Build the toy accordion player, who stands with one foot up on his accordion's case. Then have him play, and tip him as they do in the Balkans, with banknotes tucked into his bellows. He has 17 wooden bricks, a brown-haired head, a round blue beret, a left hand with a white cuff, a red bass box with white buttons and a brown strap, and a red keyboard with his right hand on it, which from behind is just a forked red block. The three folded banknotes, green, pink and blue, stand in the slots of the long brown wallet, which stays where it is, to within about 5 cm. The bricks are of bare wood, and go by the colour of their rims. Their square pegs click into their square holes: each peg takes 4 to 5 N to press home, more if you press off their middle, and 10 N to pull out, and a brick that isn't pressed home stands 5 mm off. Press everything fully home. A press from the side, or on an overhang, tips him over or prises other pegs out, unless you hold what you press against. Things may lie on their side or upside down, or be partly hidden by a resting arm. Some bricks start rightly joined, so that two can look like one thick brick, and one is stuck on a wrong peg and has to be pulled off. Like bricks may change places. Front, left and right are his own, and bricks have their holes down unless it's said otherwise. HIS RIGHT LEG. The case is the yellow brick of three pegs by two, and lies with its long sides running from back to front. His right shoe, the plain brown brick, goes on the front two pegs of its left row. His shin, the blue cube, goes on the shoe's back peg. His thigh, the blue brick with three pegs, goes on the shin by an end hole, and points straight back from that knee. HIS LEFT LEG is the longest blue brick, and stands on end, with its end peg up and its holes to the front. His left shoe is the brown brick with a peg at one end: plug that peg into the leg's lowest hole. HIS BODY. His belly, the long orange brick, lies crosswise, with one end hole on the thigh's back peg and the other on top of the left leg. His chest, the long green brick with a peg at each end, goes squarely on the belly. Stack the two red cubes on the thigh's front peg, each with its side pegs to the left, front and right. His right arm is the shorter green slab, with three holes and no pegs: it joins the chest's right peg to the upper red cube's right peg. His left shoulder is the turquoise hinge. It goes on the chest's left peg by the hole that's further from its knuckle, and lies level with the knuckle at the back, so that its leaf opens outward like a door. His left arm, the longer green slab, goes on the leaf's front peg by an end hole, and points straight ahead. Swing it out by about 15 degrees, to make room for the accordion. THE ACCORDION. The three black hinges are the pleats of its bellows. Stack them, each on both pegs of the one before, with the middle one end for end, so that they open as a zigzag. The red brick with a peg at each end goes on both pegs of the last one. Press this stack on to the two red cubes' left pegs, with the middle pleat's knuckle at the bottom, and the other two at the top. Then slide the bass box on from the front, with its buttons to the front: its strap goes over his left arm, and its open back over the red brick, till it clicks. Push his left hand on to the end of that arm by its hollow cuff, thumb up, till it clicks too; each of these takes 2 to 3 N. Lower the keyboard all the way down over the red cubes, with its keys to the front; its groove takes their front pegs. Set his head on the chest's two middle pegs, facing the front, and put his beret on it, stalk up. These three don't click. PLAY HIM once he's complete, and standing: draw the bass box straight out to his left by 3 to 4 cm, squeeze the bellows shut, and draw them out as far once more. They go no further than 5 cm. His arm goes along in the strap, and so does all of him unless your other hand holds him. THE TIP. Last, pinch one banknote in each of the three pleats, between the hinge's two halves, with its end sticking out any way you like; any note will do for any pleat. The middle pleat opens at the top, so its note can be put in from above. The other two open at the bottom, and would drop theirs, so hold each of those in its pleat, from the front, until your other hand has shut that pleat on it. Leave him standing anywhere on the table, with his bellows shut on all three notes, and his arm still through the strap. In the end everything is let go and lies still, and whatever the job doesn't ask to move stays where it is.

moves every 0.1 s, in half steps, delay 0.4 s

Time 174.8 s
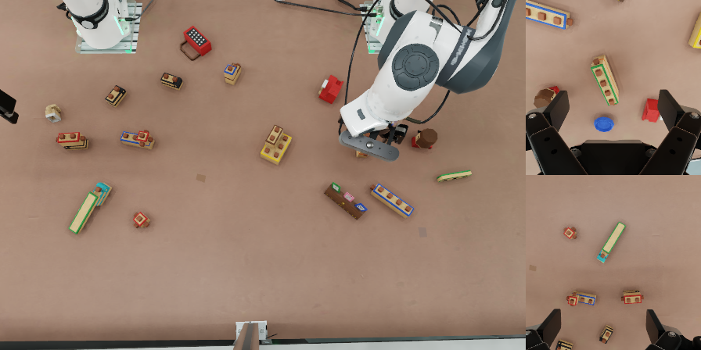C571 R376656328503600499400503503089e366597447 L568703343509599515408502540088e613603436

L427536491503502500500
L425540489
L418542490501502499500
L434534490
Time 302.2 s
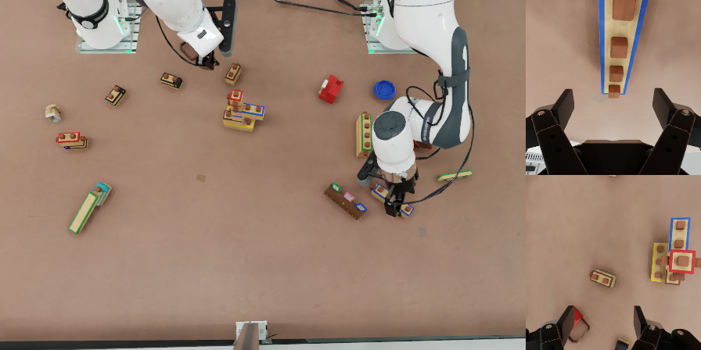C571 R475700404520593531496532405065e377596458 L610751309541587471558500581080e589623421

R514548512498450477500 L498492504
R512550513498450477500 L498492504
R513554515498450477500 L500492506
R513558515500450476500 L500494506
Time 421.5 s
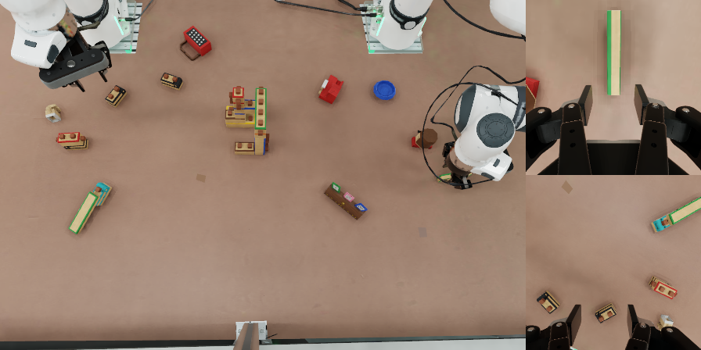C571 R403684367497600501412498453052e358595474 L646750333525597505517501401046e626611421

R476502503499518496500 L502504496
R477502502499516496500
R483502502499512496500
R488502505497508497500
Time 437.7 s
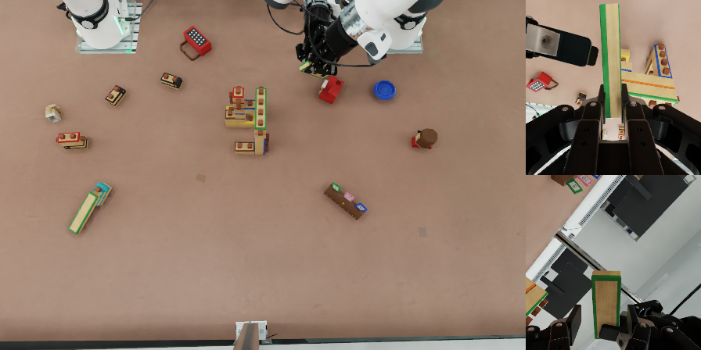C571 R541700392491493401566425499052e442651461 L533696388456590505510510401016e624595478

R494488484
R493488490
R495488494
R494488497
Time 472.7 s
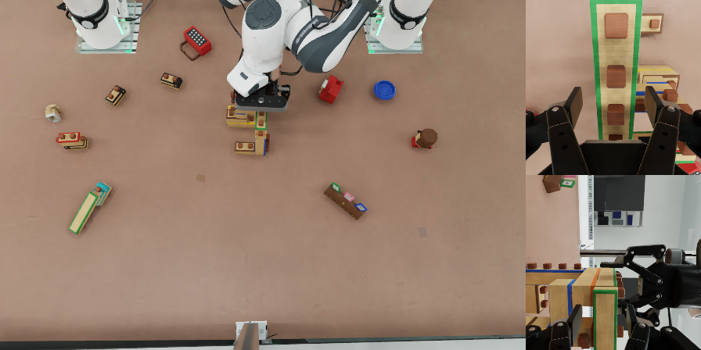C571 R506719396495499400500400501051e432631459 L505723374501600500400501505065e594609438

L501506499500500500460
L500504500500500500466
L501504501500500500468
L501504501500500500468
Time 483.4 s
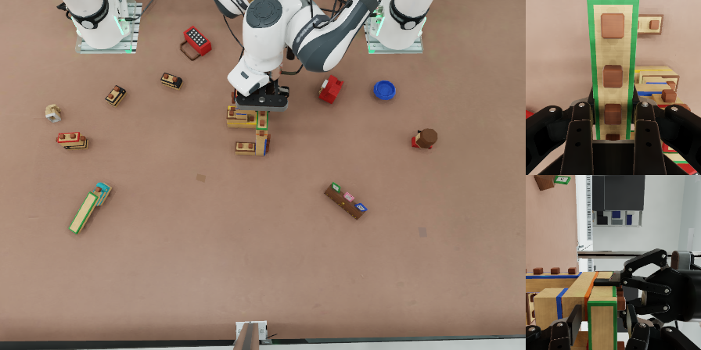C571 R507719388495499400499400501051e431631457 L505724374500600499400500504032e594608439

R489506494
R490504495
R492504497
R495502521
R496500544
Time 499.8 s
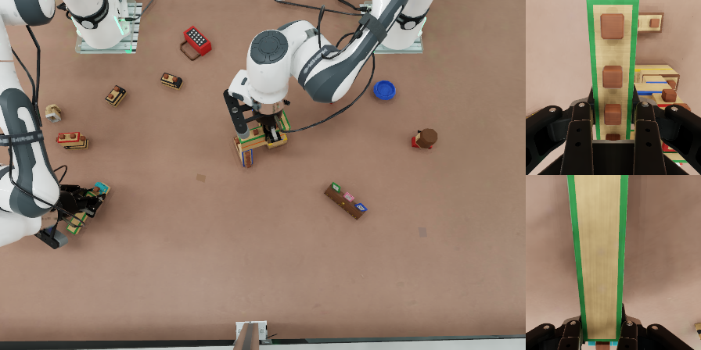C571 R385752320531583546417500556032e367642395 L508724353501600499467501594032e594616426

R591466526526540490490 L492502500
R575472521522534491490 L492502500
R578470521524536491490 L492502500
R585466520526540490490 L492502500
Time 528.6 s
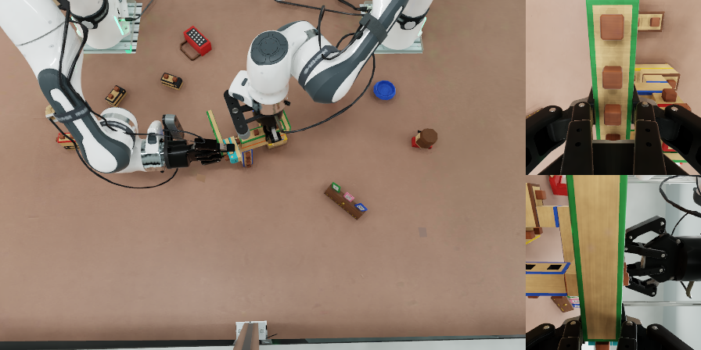C571 R487719340600500508500400498032e380629404 L508724353502600500467501594032e594616426

R507500505 L490500501
R511500506 L490500501
R514500506 L490500501
R517500506 L490500501
R518500508 L490500501
R518500508 L490500501
R518500508 L490500501
R518500508 L490500501
R518500508 L490500501
R518500508 L490500501
R518500508 L490500501
R518500508 L490500501
R518500508 L490500501
R518500508 L490500501
R518500508 L490500501
R515502508 L486498499
R512506508499498501490 L483494496
R512508508 L482492495
R512512511 L482490492497498506490
R512514511498498504490 L482488492497498506490
R511518512 L481486491497498506490
R511520512 L482484489495498507490
R512522513 L481482488495498507490
R512522513498496504490 L481482488495498507490
R511524515498496504490 L479480486495498507490
R511524515498496504490 L479480486495498507490
R511524515498496504490 L479480486495498507490
R512518511 L482486489497498506490
R514512509 L482490492497498506490
R512510508497498503490 L483490494497498506490
R515504508 L483494496
R518498508499498501490 L483498499498498504490
R518498508 L483500499
R518498508 L486500499
R518498508 L490500501
R518498508 L490500501
R518498508 L490500501
R518498508 L490500501
R518498508 L490500501
R518498508 L490500501
R518498508 L490500501
R518498508 L490500501
R518498508 L490500501
R513498505 L490500501
R508498500 L490500501
R504498499499500501490 L490500501
R502498496 L490500501
R500498497 L490500501
R499498496 L490500501
R500498497 L490500501
R502498496 L490500501
R502498496 L490500501
R502498496 L490500501
R502498496 L490500501
R502498496 L490500501
R502498496 L490500501
R502498496 L490500501
L490500501
L490500501
L490500501
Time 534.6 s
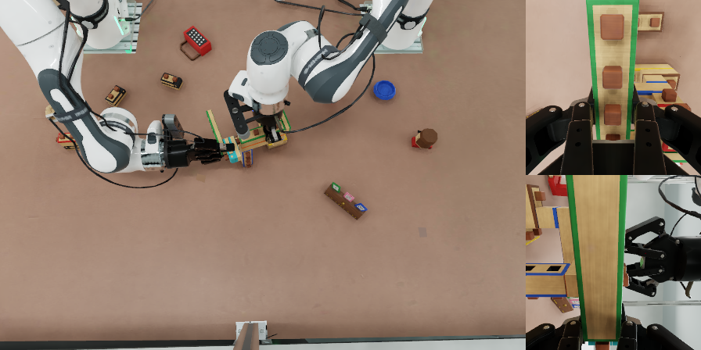C571 R487719341600500508500400498032e380629404 L508724353501600500467501594032e594616426

R501504499 L490500501
R501504499 L490500501
R501506499 L490500501
R503506497 L490500501
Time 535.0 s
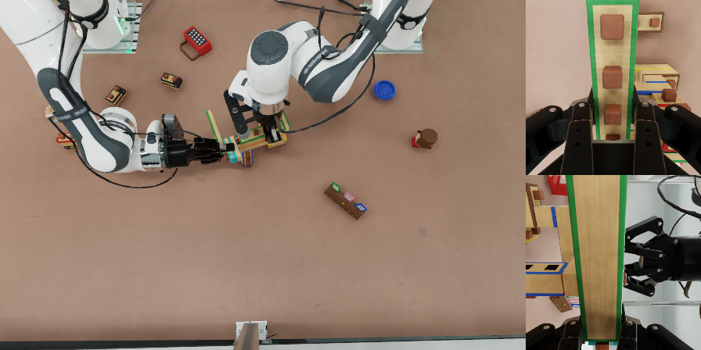C571 R487719340600500507500400498032e380629404 L508724353501600500467501594032e594616426

R503506497 L490500501
R503506497 L490500501
R503506497 L490500501
R503506497 L490500501
R503506497 L490500501
R503506497 L490500501
R501506499 L490500501
R503506500 L492500500
R503504500 L493500501
R503504500 L493500501
R504504502 L493500501
R508504503 L493500501
R513504505 L493500501
R515502505 L493500501
R518502508 L493500501
R519500509 L493500501
R519500509 L493500501
R519500509 L493500501
R519500509 L493500501
R519500509 L493500501
R519500509 L491500502
R519500509 L491500502
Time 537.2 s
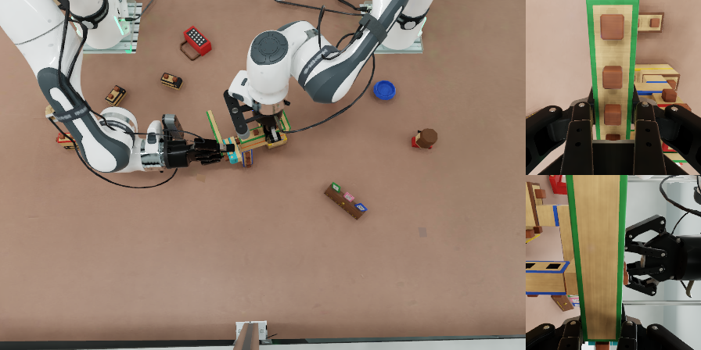C571 R487719340600501507501400498032e380629404 L508724353501600500467501594032e594616426

R519500509 L491500502
R519500509 L491500502
R519500509 L491500502
R519500509 L491500502
R515504511 L487498498
R514506512 L485496495
R512508513 L485494492
R512510516 L486492491497498506490
R512512516 L486490488497496506490
R512514519501498501490 L487490485497496506490
R512518522 L487488485496496504490
R512520522 L487486482496496504490
R510520523 L488484481494496505490
R512522525 L487484480494496505490
R512522525 L487484480494496505490
R512522525 L487484480494496505490
R510516520 L487488485496496504490
R512512516 L485492489497498506490
R512510516 L486492491
R515506513500498500490 L485496495
R518500511 L484500501498498504490
R518500511 L487500501
R518500511 L491500502500498503490
R518500511 L491500502
R518500511 L491500502
R518500511 L491500502
R518500511 L491500502
R518500511 L491500502
R518500511 L491500502
R518500511 L491500502
R518500511 L491500502
R512500508501500499490 L491500502
R507500505 L491500502
R503500503 L491500502
R500500503 L491500502
R499500501 L491500502
L491500502
L491500502
R500500503 L491500502
L491500502
L491500502
L491500502
L491500502
L491500502
L491500502
L491500502
L491500502
L491500502
L491500502
L491500502
L491500502
L491500502
L491500502
L491500502
L491500502
L491500502
L491500502
L491500502
L491500502
R504498502 L491500502
R508498503 L491500502
R513498505 L491500502
R514498506 L491500502
R518498508 L491500502
R521498508 L491500502
R521498508 L490500501
R519498509 L490500501
R519498509 L490500501
R519498509 L490500501
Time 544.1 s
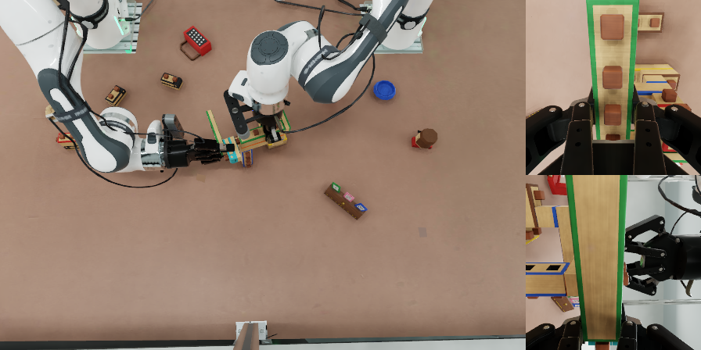C571 R487720340600500507500400497032e380629404 L508724353501600500467501594032e594616426

R519498509 L490500501
R519498509 L490500501
R519498509 L490500501
R519498509 L490500501
R519498509 L490500501
R519498509 L490500501
R517498509 L487500498
R514500509 L486498496
R512500511 L486498494
R514500512 L488498492498498504490
R512502513 L488498492
R513502515 L488498489
R513502518 L489496488
R513502518 L491496487497496503490
R513502518 L489496485496496504490
R513500518 L491496484496496504490
R513500518496496501490 L491496484496496504490
R513500518496496501490 L489496485496496504490
R513500515 L488498489
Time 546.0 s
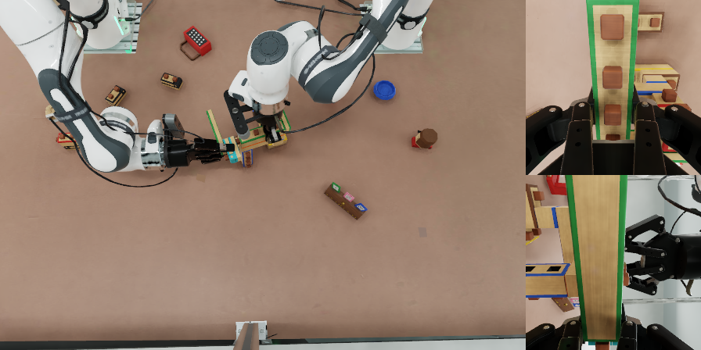C571 R487720341600500506500400496032e380629404 L508724353501600500467501594032e594616426

R514498509 L486498494498498504490
R515498508496498501490 L485498495
R517496506 L483498499
R517496506 L487500501
R517496506 L490500501500498503490
R517496506 L490500501
R517496506 L490500501
R517496506 L490500501
R517496506 L490500501
R517496506 L490500501
R517496506 L490500501
R517496506 L490500501
R517496506 L490500501
R511496503 L490500501
R507496502 L490500501
R504496499 L490500501
R500496497 L490500501
R500496497 L490500501
R500496497 L490500501
R500494497 L490500501
R500496497 L490500501
R500496497 L490500501
R500496497 L490500501
R500496497 L490500501
R500496497 L490500501
R500496497 L490500501
R501496499 L490500501
R501496499 L490500501
R501496499 L490500501
R501496499 L490500501
R501496499 L490500501
L490500501
L490500501
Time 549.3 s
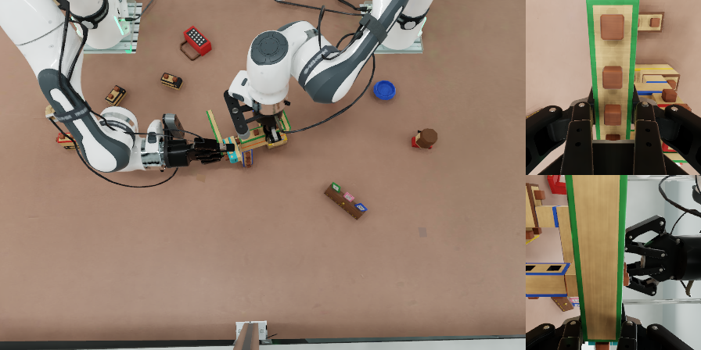C571 R487720340600500506500400498032e380629404 L508724353501600500467501594032e594616426

L490500501
L490500501
L490500501
R499500501 L490500501
R499500501501502501490 L490500501
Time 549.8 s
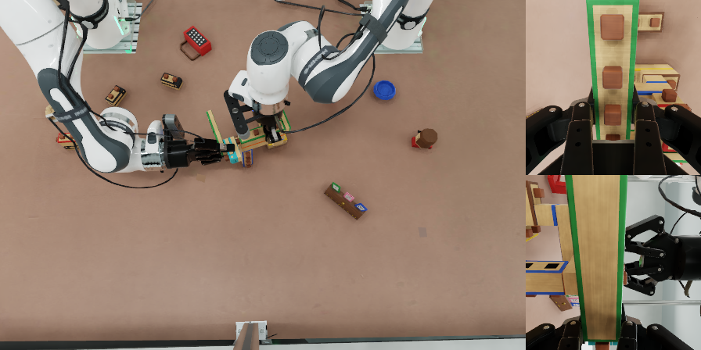C571 R487719340600500507500400499032e380629404 L508724353501600500467501594032e594616426

L490500501
L490500501
L490500501
L490500501
L490500501
L490500501
L490500501
L490500501
L490500501
L490500501
L490500501
L490500501
L490500501
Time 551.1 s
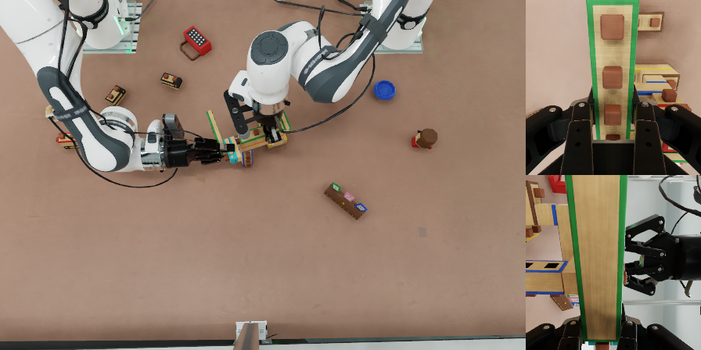C571 R487719340600501507501400499032e380628404 L508724353501600500467501594032e594616426

L490500501
R497498494 L490500501
R496498493 L493500501
R495498491 L493500501
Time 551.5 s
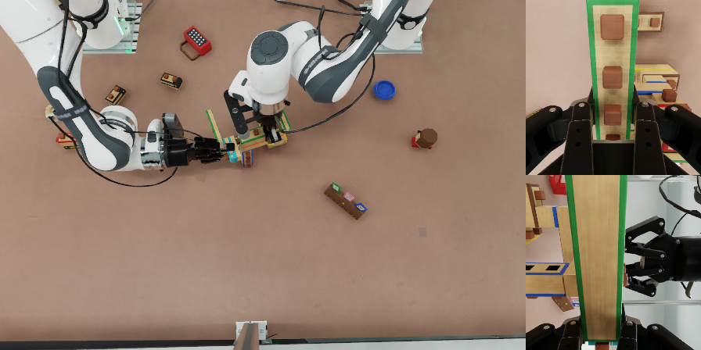C571 R487719341600501507501400498032e379628405 L508724353501600500467501594032e594616426

R495500494 L493500501
R495500494 L493500501
R495500494 L493500501
R495500494 L493500501
R495500494 L493500501
R495500494 L493500501
R495500494 L493500501
R495500494 L493500501
R495500494 L493500501
R495500494 L493500501
R507500502 L489500499
R518498508 L483498499498498504490
R525498513499498499490 L483498499
R529498517 L477496499
R532496520 L473496497498498507490
R537496523 L466494496498498507490
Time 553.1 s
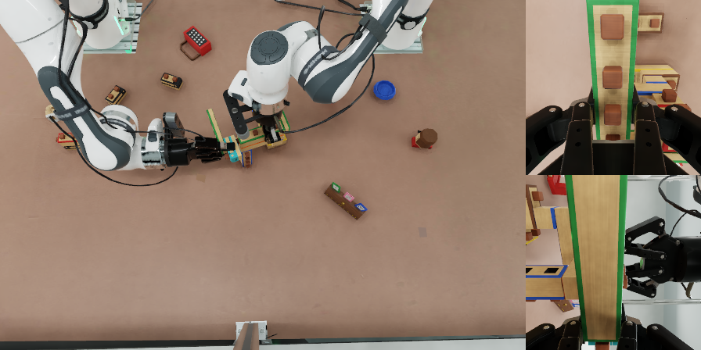C571 R487719341600500506500400498032e380628405 L507724353501600499467501594032e594616426

R540496526499494499490 L461494495497498508490
R538496525499494499490 L461494495497498508490
R541496528499494499490 L458492492497498511490
R544494530499492499490 L452492492497498511490
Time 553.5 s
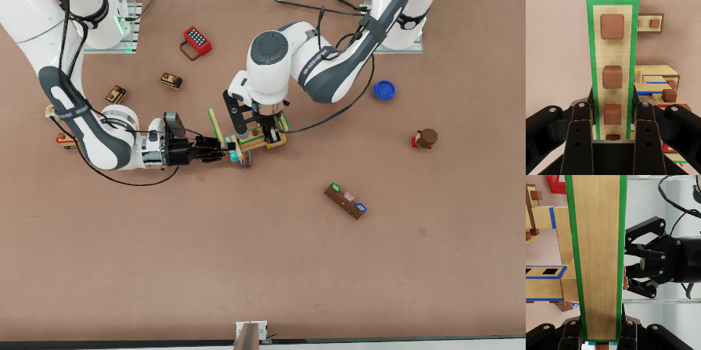C571 R488719341600500506500400498032e380628405 L507724353501600499467501594032e594616426

R545494532499492499490 L452492492497498511490
R545494532499492499490 L452492492497498511490
R545494532499492499490 L452492492497498511490
R545494532499492499490 L452492492497498511490
R545494532499492499490 L452492492497498511490
R545494532499492499490 L452492492497498511490
R545494532499492499490 L452492492497498511490
R545494532499492499490 L452492492497498511490
R545494532499492499490 L452492492497498511490
R545494532499492499490 L452492492497498511490
R545494532499492499490 L452492492497498511490
R537496526499494499490 L462494494497498508490
R532496520 L469494496498498507490
R530496518 L470494497498498507490
R526498517 L477496499
R522498512499496499490 L483496499498498504490
R517498509 L487498501500498503490
R514498506500498500490 L494498503
R508500503 L500500503500498500490
R508500503 L501500504
R508500503 L501500504
R508500503 L501500504
R508500503 L501500504
R508500503 L501500504
R508500503 L501500504
R508500503 L501500504
R508500503 L501500504
R508500503 L501500504
R508500503500498500520 L501500504500498500516
R508500503500498500520 L501500504500498500516
R508500503500498500520 L501500504500498500516
R506502500499498501512 L501500504501498499511
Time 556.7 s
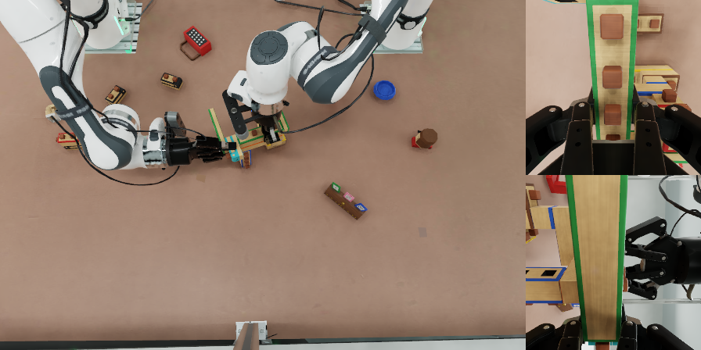C571 R488719341600500506500400498032e380628405 L507724353500600499467501594032e594616426

R496508496 L506496503
R489510494 L508492500
R489510494 L507488499
R489510494 L507488499
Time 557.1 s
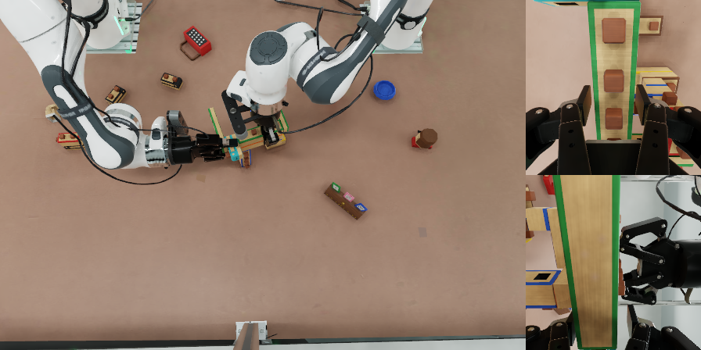C571 R491718343600499507499400498052e380628405 L506725353500600499467501594048e594616426

R489510494 L507488499
R489510494 L507488499
R489510494 L507488499
R469510493 L507488499
R449510492 L506488500
R425508495 L507488502
R405502500 L506490503
R409496507 L507492505
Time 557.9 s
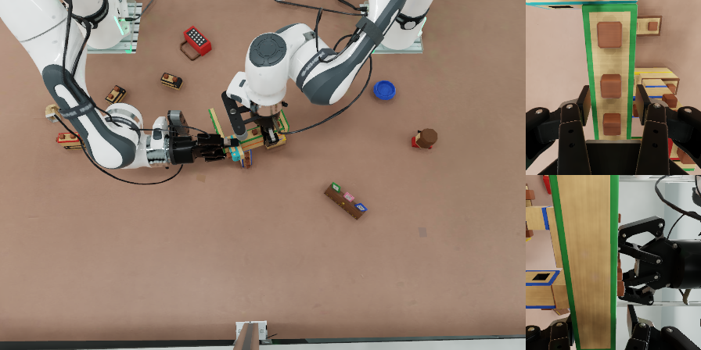C571 R490718342600500506500400499052e380628405 L506725353500600499467500594048e593617426

R405492529503504497500 L507480505
R407488549503506497500 L507470505
R410486565501508499500 L507460505
R417484584499512499514 L507444505
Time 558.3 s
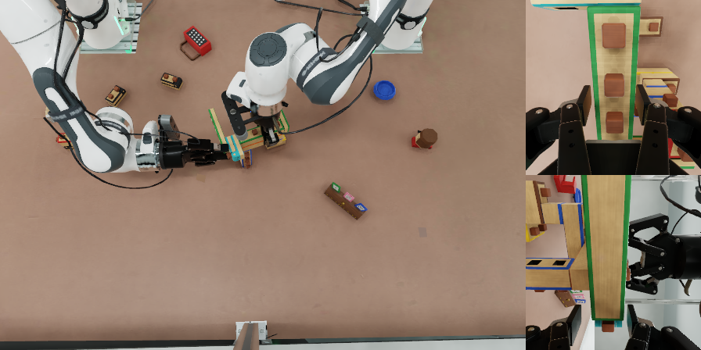C571 R480721339600501506501400499052e377627405 L506724353500600499466501594048e593616426

R422482595499516499514 L505434506
R430480601499520499513 L505428506
R433478601499522499500 L487432501
R434476600499524499500 L471440494
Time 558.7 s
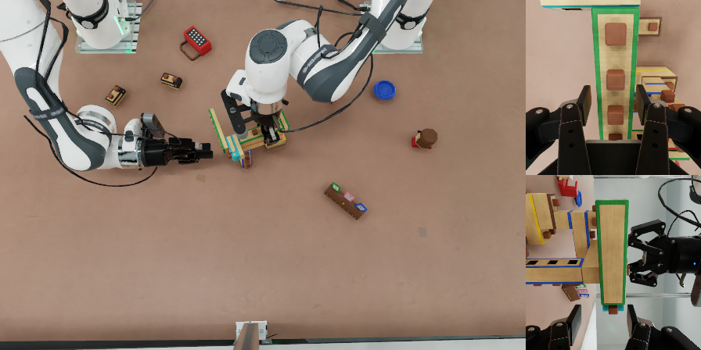C571 R469722343600501502501400498052e373624407 L506720353500600499466501594048e594615427

R434476594497524497500 L458452489
R465476580497524497500 L446470482
R491476562497522497500 L440488476
R512478546497518497500 L443504470
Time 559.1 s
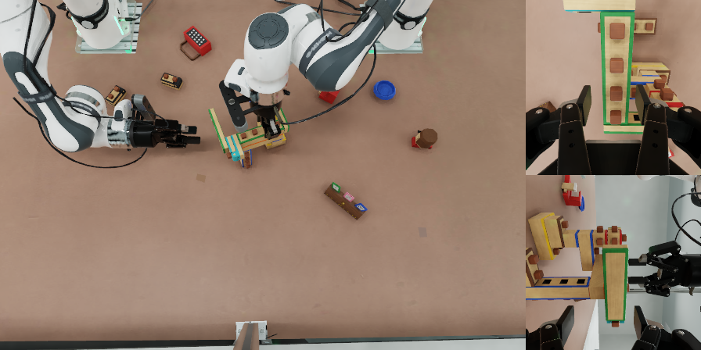C571 R461722356600502496501400497066e370617413 L505710352500600499465501594048e594614429

R524478530496512498500 L455522471
R525482515497508500500 L467530473
R522486507497508500500 L479530473
R517490501499506501500 L487526477
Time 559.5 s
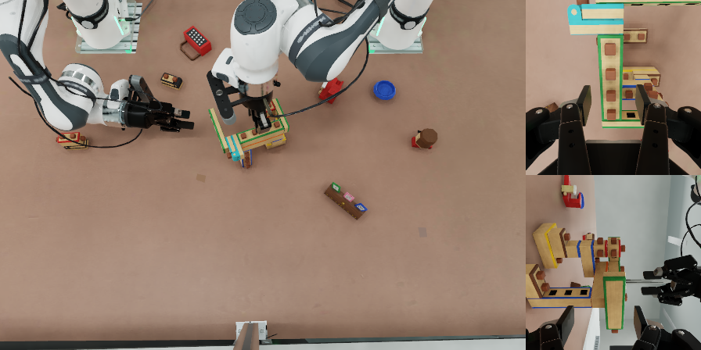C571 R459721365599501487500400497066e369612419 L498703352500600499466500594048e591617428

R510490499497506503500 L492518480
R509492498497506503500 L498518483499500496460
R512490495496506501500 L501520483497500497460
R516490494496506501500 L502522485497500497460
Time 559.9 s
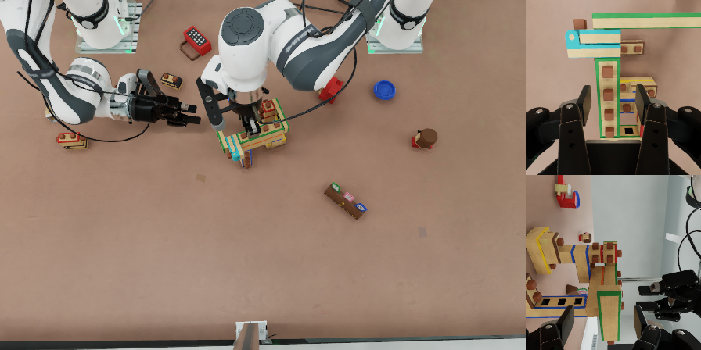C571 R463720367599500486499400497066e371611420 L494707350499600501466498594048e588621425

R516490494496506501500 L502524485497500497468
R512492492497506503500 L501520486497500497483
R506494495499506501500 L501518486497500497493
R502494493499506501500 L499514484
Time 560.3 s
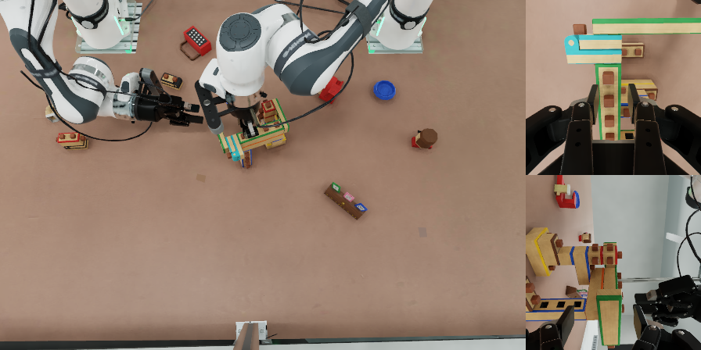C571 R465720367599500486499400497066e372611420 L493708350499600502466498594017e587623424

R499494493497506500500 L499512484
R499494493497506500500 L499510484
R499494493497506500500 L499510484
R497494494497506500500 L499510484
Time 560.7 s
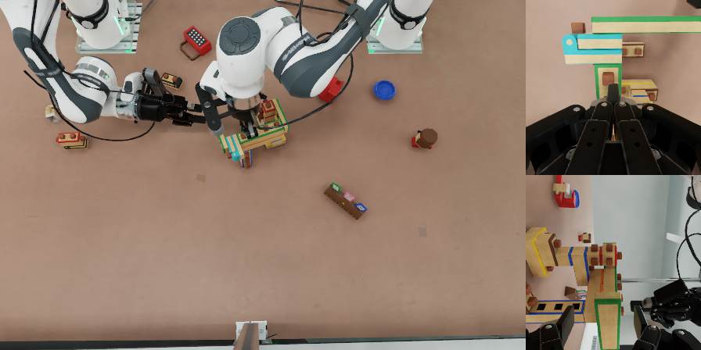C571 R466720367599500486500400498066e372611420 L493709350499600502466498594001e587623423

R497494494497506500500 L499510484
R500494497 L499510484
R499494499 L499508490
R499496499 L497504494
R499496499
R499496499
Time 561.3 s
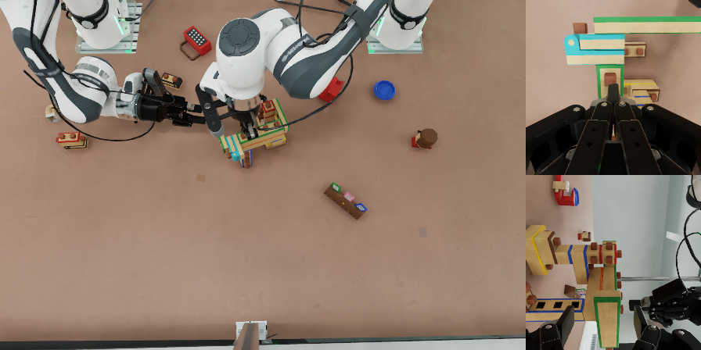C571 R466720366599500485500400498066e372611420 L493710349500600501466499594001e586624423

R499496499
R499496499
R499496501
R498496504
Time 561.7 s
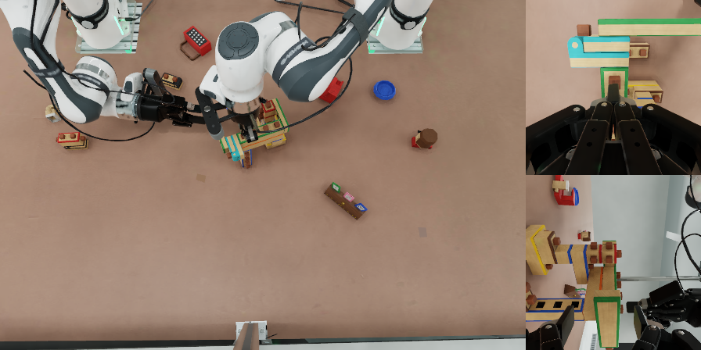C571 R466720366599500485500400498066e372611420 L493711348500600501466499594001e586624422

R498496504
R497498506
R497498506
R497498506 L501506501
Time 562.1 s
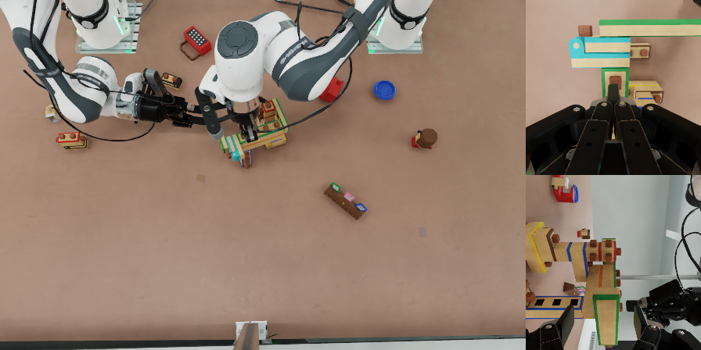C571 R466719365599500483499400499066e372611420 L493711348500600501466499594001e586625422

R497498506 L501510501
R497498506 L501514501
R497498506 L501516501
R497498506 L501522501
R498498504 L501526501
R498496504 L503530503500500500500
L504536504
L504544507501500499500
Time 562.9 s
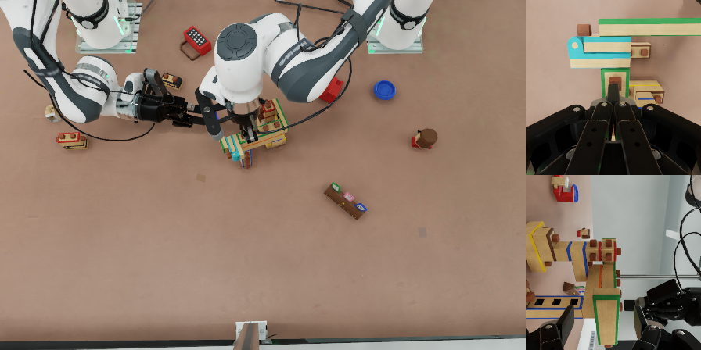C571 R466720366599500483499400499066e372611420 L493712348501600501466499594001e586625422

L505552509
L505554509
L505556509504502499500
L505556509
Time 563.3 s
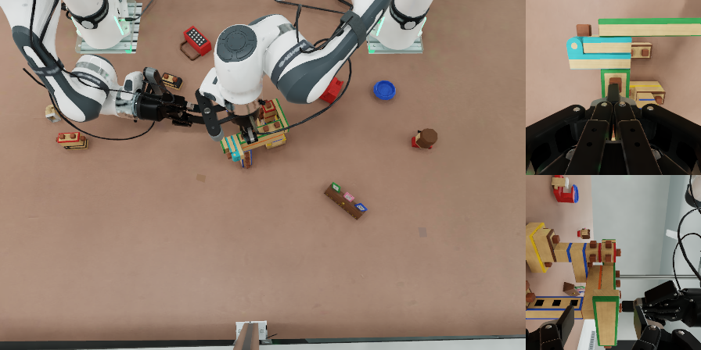C571 R466719366599500483500400499066e372610421 L493713348501600501466500594001e585625422

L505556509
L504544507503502500500
L503530506
R511500498 L501518504501500501500
R524500494 L500506503499500501500
R534500493 L500494503
R537500491499498501500 L500486503
R532500487 L500484503
R523500484 L500478503
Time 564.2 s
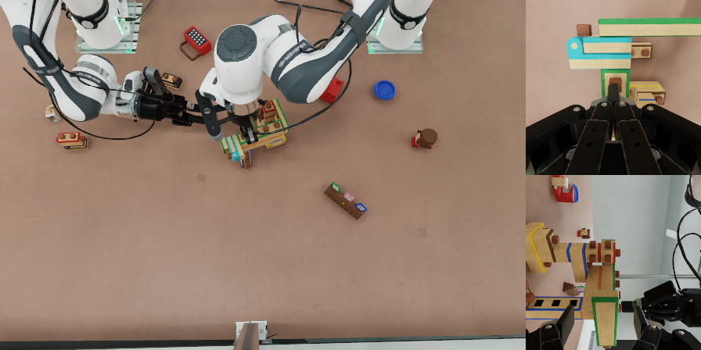C571 R467719366598500483500400499066e373610421 L493713348501600501466500594001e585625422

R516502482 L503474503
R512504484 L504472504
R512504484 L507470507
R513504485 L509470510
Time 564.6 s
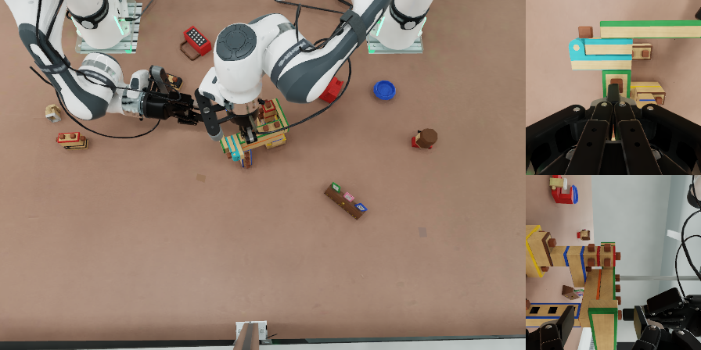C571 R471719367599501483500400499066e374610422 L493712347501600500466500594001e585625422

R515504484 L509470510
R513504485 L512476511
R511506485 L512482511
R509506486 L512486511
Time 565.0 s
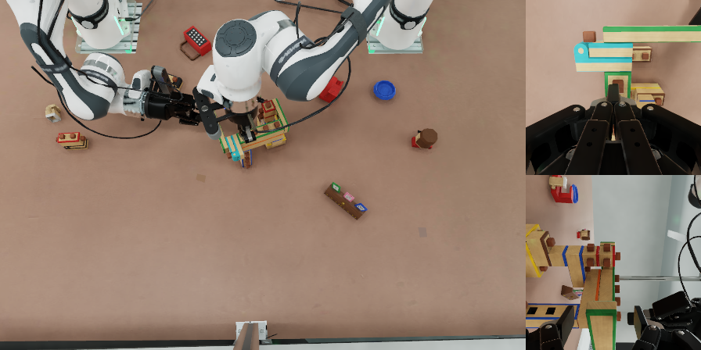C571 R472718367599501483500400499066e375610422 L492709347500600499466500594001e585625422

R508506485 L512488511
R508506485 L512488511
R508506485 L512488511
R508506485 L512488511
